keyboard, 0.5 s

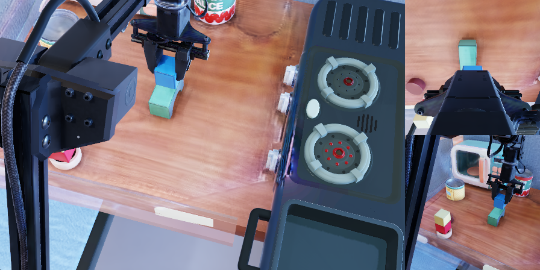R -43 524 396, -7 97 -23, 95 -1 -31, 29. Camera 611, 0 87 49, 100 0 0

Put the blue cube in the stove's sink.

> d21 r1 s23 k1 x29
